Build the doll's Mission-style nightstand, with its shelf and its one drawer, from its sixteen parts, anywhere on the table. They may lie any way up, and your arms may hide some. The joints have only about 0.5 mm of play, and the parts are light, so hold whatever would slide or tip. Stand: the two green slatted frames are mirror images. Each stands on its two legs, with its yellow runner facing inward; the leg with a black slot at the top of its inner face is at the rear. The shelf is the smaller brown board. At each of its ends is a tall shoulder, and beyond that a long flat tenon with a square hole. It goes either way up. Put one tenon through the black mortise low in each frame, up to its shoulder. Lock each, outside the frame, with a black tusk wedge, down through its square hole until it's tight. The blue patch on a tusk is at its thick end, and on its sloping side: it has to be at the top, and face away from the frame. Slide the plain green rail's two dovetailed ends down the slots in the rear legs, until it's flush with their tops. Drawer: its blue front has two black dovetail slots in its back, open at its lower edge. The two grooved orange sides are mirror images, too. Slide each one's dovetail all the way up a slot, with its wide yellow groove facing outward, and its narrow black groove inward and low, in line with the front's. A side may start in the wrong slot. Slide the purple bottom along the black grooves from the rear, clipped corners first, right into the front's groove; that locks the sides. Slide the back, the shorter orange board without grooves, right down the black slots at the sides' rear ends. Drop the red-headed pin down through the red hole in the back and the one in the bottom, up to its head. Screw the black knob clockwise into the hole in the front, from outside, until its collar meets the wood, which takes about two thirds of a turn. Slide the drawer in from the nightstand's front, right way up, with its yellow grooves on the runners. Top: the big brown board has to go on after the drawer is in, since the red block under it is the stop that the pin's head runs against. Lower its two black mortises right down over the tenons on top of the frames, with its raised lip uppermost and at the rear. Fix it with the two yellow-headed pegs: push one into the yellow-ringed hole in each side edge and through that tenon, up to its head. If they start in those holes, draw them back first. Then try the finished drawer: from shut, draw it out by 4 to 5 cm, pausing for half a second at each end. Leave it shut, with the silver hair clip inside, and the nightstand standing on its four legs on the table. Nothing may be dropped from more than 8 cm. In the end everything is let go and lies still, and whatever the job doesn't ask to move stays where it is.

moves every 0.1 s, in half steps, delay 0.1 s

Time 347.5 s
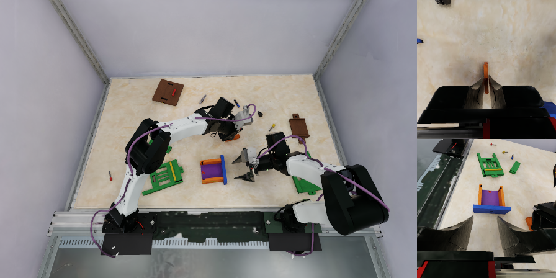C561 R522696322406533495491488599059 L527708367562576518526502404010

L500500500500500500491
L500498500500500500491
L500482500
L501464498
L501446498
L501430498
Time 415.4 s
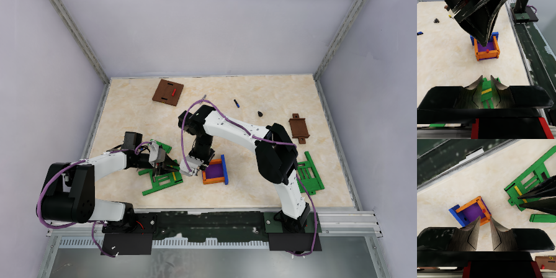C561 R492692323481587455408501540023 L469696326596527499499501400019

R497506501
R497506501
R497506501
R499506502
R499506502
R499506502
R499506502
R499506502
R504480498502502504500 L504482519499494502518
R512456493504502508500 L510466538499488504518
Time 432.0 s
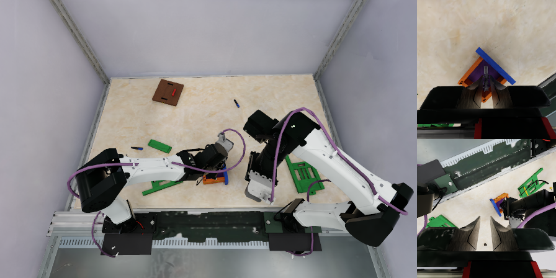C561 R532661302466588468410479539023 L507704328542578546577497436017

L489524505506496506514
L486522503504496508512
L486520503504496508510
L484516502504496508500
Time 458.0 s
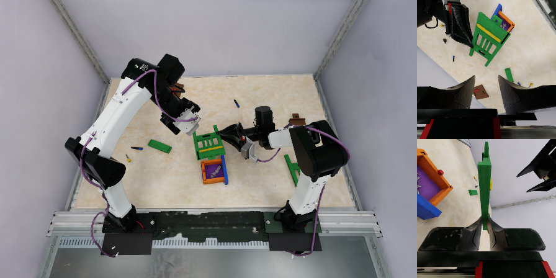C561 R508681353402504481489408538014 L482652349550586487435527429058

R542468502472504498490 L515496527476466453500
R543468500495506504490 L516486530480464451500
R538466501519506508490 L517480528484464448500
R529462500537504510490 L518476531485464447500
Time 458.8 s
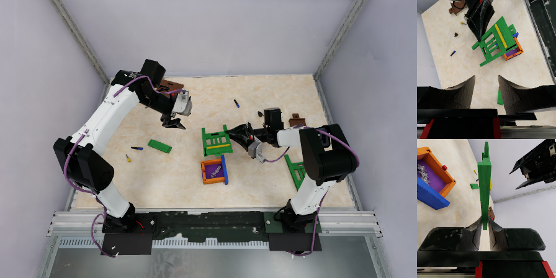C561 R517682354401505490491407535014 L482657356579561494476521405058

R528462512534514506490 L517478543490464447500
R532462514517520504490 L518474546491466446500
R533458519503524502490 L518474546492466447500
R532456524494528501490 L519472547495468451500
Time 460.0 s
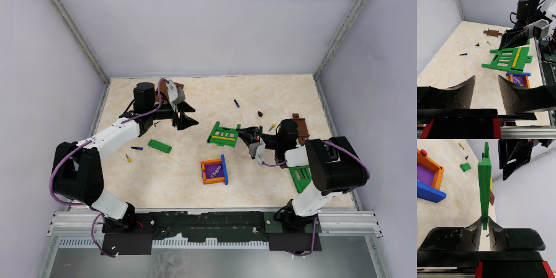C561 R527682358404508528508416553014 L489664367595522523524498403058

R509470518481536514490 L502494516509494494500
R508468517484536516490 L499502512508496496500
R508464517486536517490 L501504510507496497500
R507460519488538518490 L499504509507496497500
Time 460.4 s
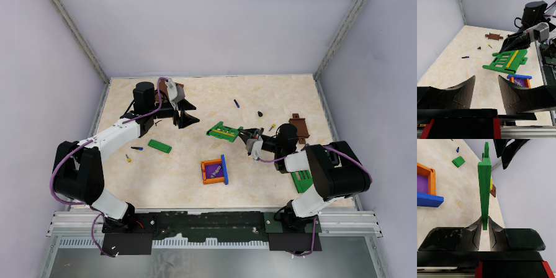C561 R528683358409509539519424562014 L490662368595519524525499403058

R505458521488538521490 L499502509506498499500
R504456519490538522490 L500498507
R505456521489538524490 L499496504
R504454522491538525490 L499496502
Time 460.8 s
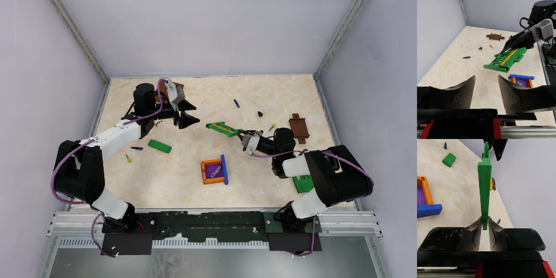C561 R527683359415510552534434567014 L490663369595518525526500403058

R503450521492540526490
R501452520493540529490
R502452518494540530490
R501450520495540533490
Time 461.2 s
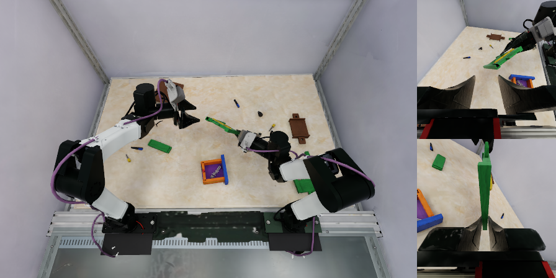C561 R525684359425512565551447568014 L490663369595518525526500403058

R500444522497540534490
R497438522500540536490
R497436522500540536490
R494434523502542537490
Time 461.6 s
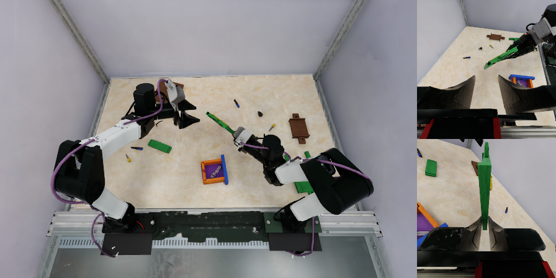C561 R523685359435513575565459564014 L490663369595518525526500403058

R492432523502542540490
R486428524503542543490
R484426528504542544490
R477424530505542547490
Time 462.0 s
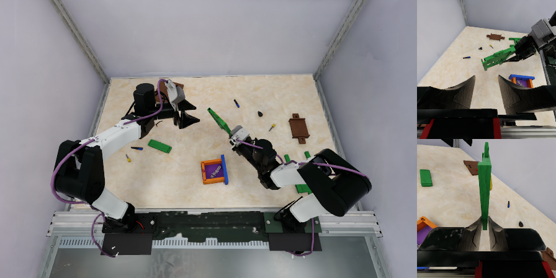C561 R520684358446512583578471555014 L490663369595518525526500403058

R473430530505542547490
R468432527505542547490
R464430524507542548490 L501496503
R460428524508538546490 L501496503
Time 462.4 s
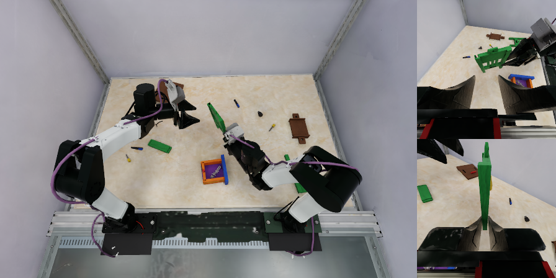C561 R515684359457511589588482545014 L490664369595519525526500403058

R458428523509536544490 L502496501
R458430520510530538490 L502496501
R460434517510524531490 L502494501
R465440513511518527490 L501496503
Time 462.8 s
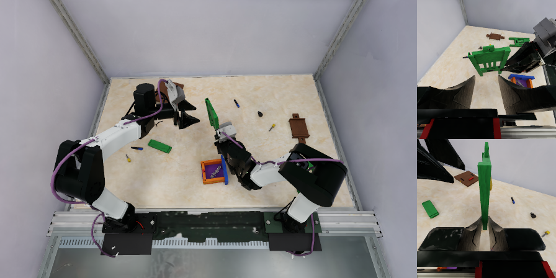C561 R507681359467508594594493533014 L490664369595519525526500403058

R471444512512514522490 L501496503
R475450512509512518490
R475452512510508517490
R475450512510506517490
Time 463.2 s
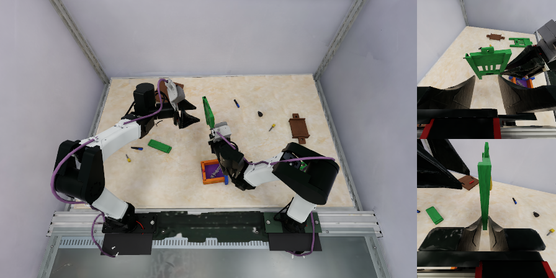C561 R503679359472506596596496529014 L490663369595518525526500403058

R474454509510506514490
R473454508508504513490
R473454508508504513490
R480456508508504513490
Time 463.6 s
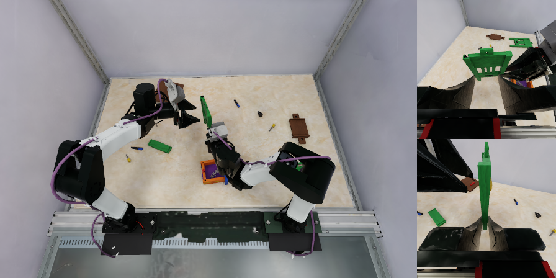C561 R500678359472505596596497528014 L490663369595518525526500403058

R486460510508504513490
R492464509508504510490
R492462509507504512490
R492462509508504513490
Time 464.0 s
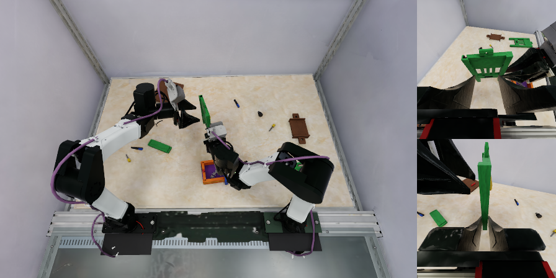C561 R500678359473505596596497528014 L490663369595518525526500403058

R489462509508502513490
R490464508508502510490
R492470504506500509490
R496480502506500506490
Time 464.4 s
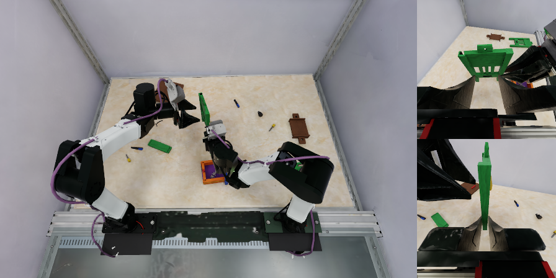C561 R498675361474502596596500526014 L490663369595518525526500403058

R499488502
R500490500
R500496500
hold
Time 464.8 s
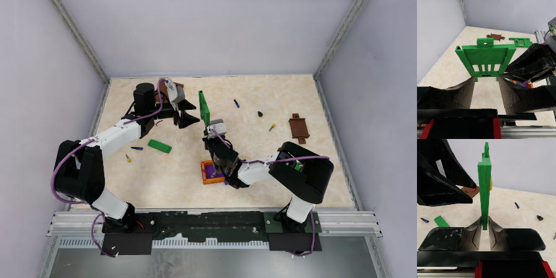C561 R498673361474500596596502526014 L490663369595518525526500403058

hold
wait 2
L511502502
L518502505
L518502505
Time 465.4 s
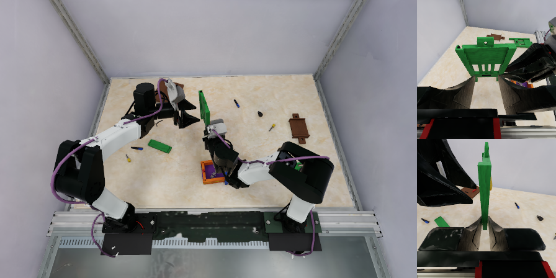C561 R498673361474500596596502526014 L490663369595518525526501403058

L524506504
L524508504
L526508505499496502500
L524508507
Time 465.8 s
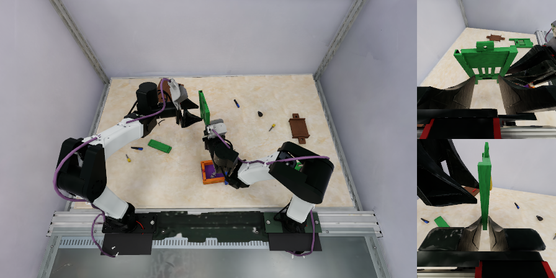C561 R498673361474500596596501526014 L493663370595518525525502403058

L524506507
L524506507
L520506506
L515506503
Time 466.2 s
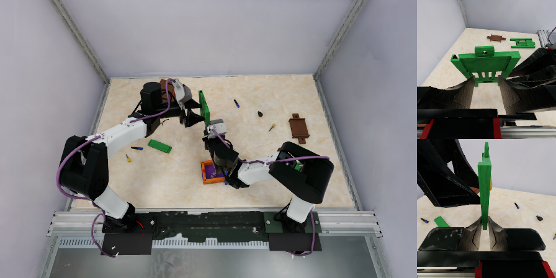C561 R498673361474500596596501526014 L496664371595518525525503403058

L509506501
L506504502
L507504500
L507504500
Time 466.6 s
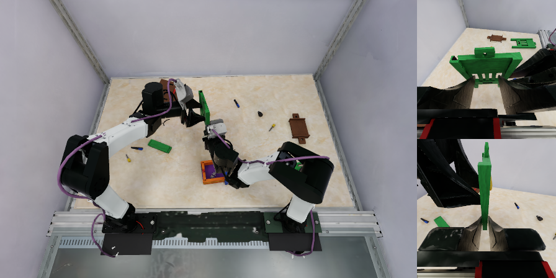C561 R498673361474500596596501526014 L496664371595519526526503403058

L507504500
L504502501
hold
hold
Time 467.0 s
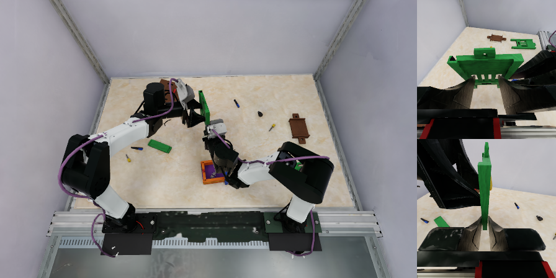C561 R498673361474500596596501526014 L497664371595519526527501404058

hold
hold
hold
L500500500502500501474
L500500500502500501474
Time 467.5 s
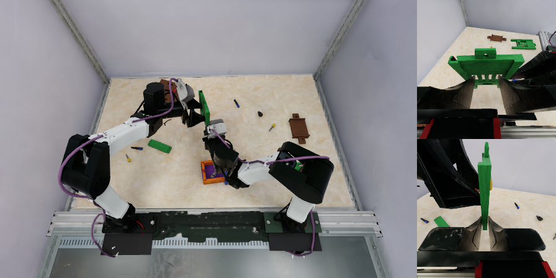C561 R498673361474500596596501526014 L497664371595519526527501404051

L498500499502500501481
L499500502502500501489
L499500502502500501489
L499500502502500501489
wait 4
R500502500500500500515
R500500500500500500515
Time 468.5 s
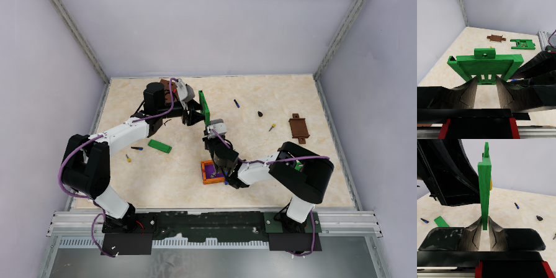C561 R498673361474500596596501526014 L497664371595519526526501404044

R500500500500500500513
R500502500
R500502500
hold
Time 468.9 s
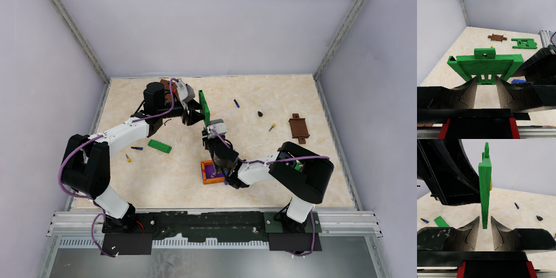C561 R498673361474500596596501526028 L497664372594520527527502404044

hold
R505502482
R510502468
R513502458
R512492467
R513478477503504507500
R515476481503504507500
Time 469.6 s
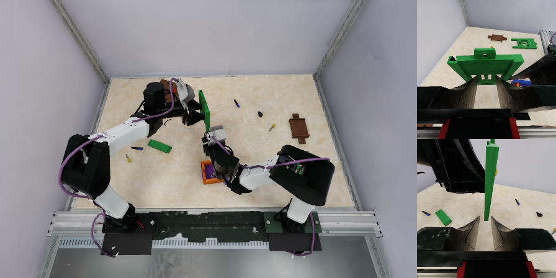C561 R498676355472502596596500528028 L497664372594520527527502404044

R516482480501504506500
R514486478
R513488480
R513492480
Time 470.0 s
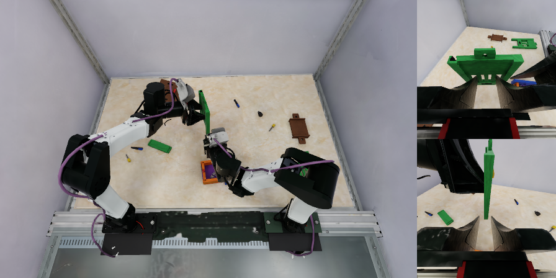C561 R499674352473501596596500527028 L497664371594519527527502404044

R512492482
R511488488
R509486494
R508486496
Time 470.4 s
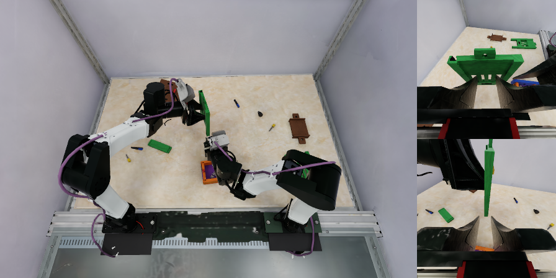C561 R500675350473501596596500527028 L497664371595519526526502404044

R507490497
R507490497
R507490497
R504492498
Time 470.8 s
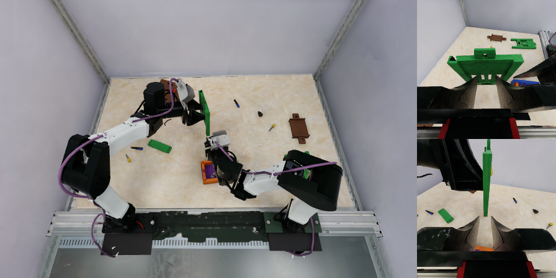C561 R501674350473501596596500527028 L497664371595519526526502404044

R501496498
hold
hold
hold
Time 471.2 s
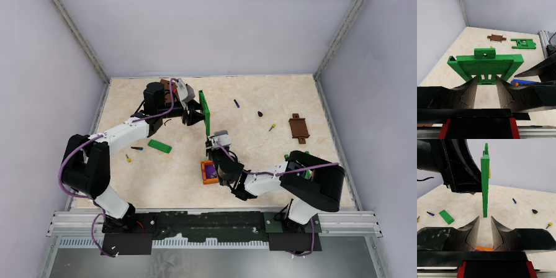C561 R501673350474500597597502526028 L497664371595519526526502404044

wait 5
L483514501500508500490
L466528504500516500490
L457552507500528500490
L454564510502532501490
L473550501503530499490
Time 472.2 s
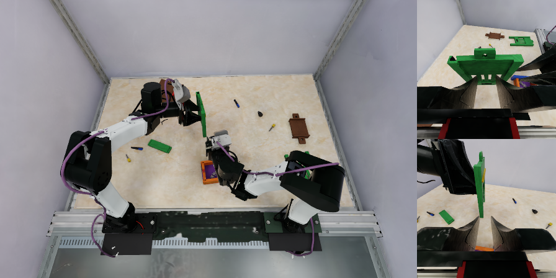C561 R501673350474500597597502526028 L491671374596519519520499402044

L485542490506530499490
L490532486506528499490
L492528490507526497490
L491532492504522498490
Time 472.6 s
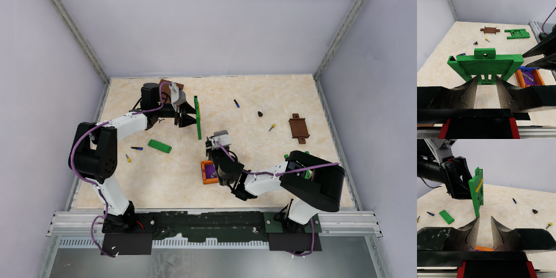C561 R501673350474500597597502526028 L489676374598519509510499400044

L489532491501516498490
L492526487501512498490
L496520488501510498490
L496516488501510498490
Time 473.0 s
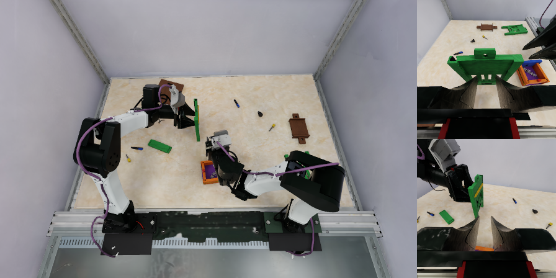C561 R501673350474500597597502526028 L488681374598519504504500400044

L495520489501510498490
L494520491501508498490
L496514492501508498490
L497506491499506497490
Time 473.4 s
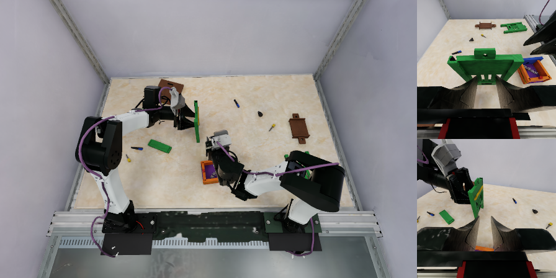C561 R501673350474500597597502526028 L488684374598519502502501400044

L498502492499506497490
L498500492
L498500492
L498500492
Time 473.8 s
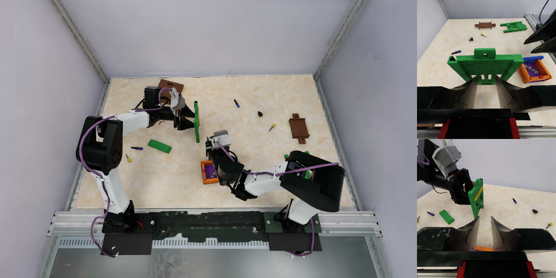C561 R501673350474500597597502526028 L488684374598519502501501400044

L498500492
L497500493
L498500496
hold
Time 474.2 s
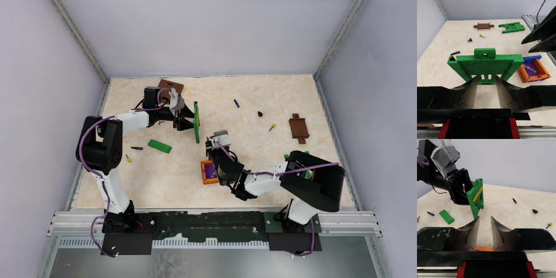C561 R501673350474500597597502526028 L487684373598518500500501400044

hold
hold
hold
R526500493496502499540
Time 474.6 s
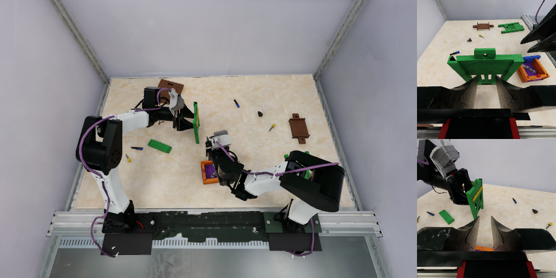C561 R501673350474500597597502526028 L487684373598518499499500400044

R552500487491504499540
R579502493487506498540
R596496504486506500522
R597500517484508499517
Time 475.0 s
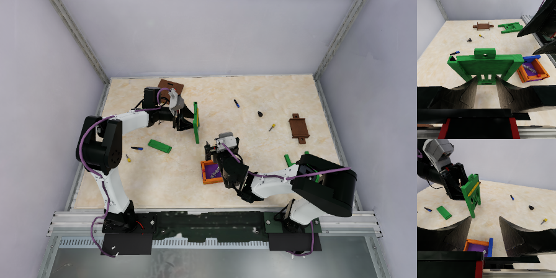C561 R510673348476504597597503524080 L487684373598518499499500400044

R596518521480506494507
R589530519477502492500
R585536516477498492500
R557532509480496494500
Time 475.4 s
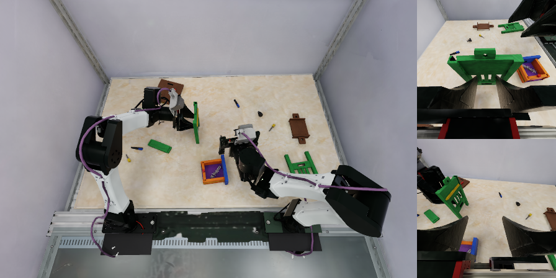C561 R526673353483511598599504517087 L487684373598518499499500400044

R554532510480494494500
R557530512480494494500
R574528518479496496500
R559518513484498499500
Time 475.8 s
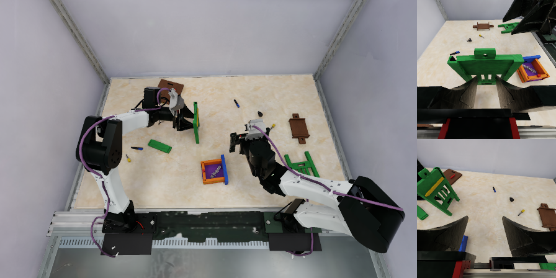C561 R534676355484519597599503515087 L487684373598518499499500400044

R551522510484496499500
R553526511482494498500
R569524520481496497500
R557510516487498498500
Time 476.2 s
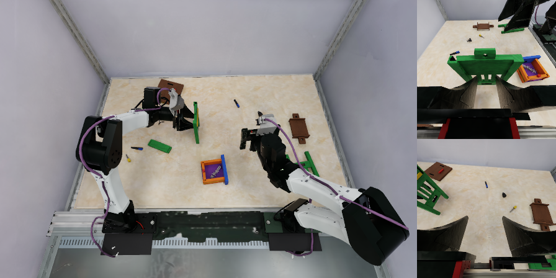C561 R548681359490530595599503510087 L487684373598518499499500400044

R547504517489492498500
R545498523489490498500
R563494532491492496500
R549486531495496497500
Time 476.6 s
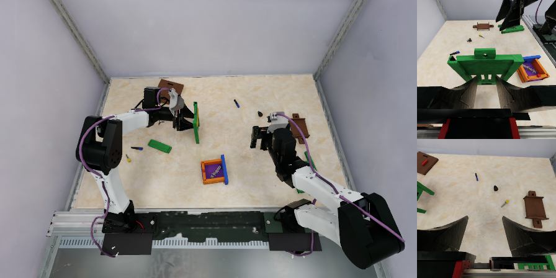C561 R557685360491538592600504508087 L487684373598518499499500400044

R543492529493492496500
R547498531491490496500
R567498540489494495500
R555492532493496496500
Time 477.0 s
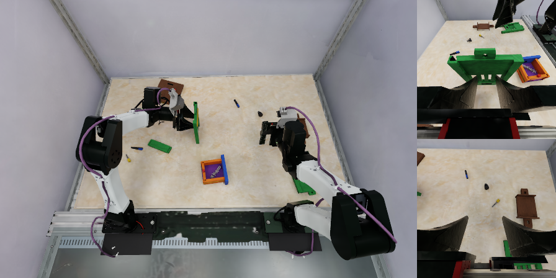C561 R569688365495545589600504504087 L487684373598518499499500400044

R547492531495492497500
R549496531493490496500
R569500541492494494500
R557494533494496494500
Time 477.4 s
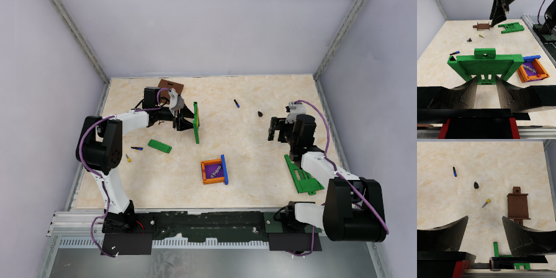C561 R576690368496551586600505503087 L487684373598518499499500400044

R553496533494494494500
R557498533493494496500
R572502543492494494500
R560498533494496494500
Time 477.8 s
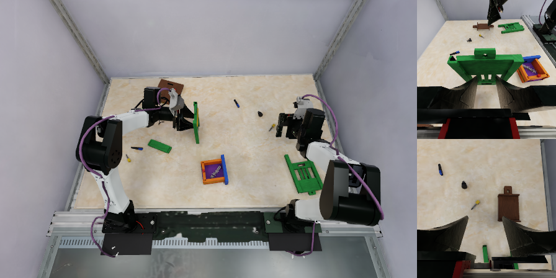C561 R586693372498556583600504500087 L487684373598518499499500400044

R552502530494494494500
R544502527496492495500
R548502532495494497500
R552502527496496495500
